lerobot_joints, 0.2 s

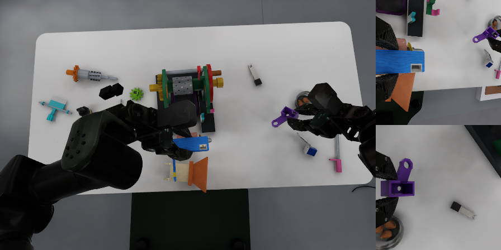R joints -22 -68 30 -111 -33 55 35, 438 -343 75, 29 30 -91, 76 -65 3, 26. L joints -48 31 -54 -127 -3 85 -78, 346 -5 181, -14 -52 -84, -98 -4 19, 38. Camera 284 -8 867, 17 1 -99, -3 -100 -1
{"right_j1.pos": -21.7, "right_j2.pos": -68.3, "right_j3.pos": 30.4, "right_j4.pos": -110.8, "right_j5.pos": -33.0, "right_j6.pos": 55.0, "right_j7.pos": 35.3, "right_grip.pos": 27, "left_j1.pos": -48.2, "left_j2.pos": 30.8, "left_j3.pos": -53.5, "left_j4.pos": -126.8, "left_j5.pos": -3.2, "left_j6.pos": 84.6, "left_j7.pos": -78.1, "left_grip.pos": 40}

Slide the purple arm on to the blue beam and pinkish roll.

{"right_j1.pos": -35.7, "right_j2.pos": -63.9, "right_j3.pos": 41.9, "right_j4.pos": -110.8, "right_j5.pos": -21.8, "right_j6.pos": 65.5, "right_j7.pos": 45.7, "right_grip.pos": 13, "left_j1.pos": -48.2, "left_j2.pos": 30.8, "left_j3.pos": -53.5, "left_j4.pos": -126.8, "left_j5.pos": -3.2, "left_j6.pos": 84.6, "left_j7.pos": -78.1, "left_grip.pos": 26}
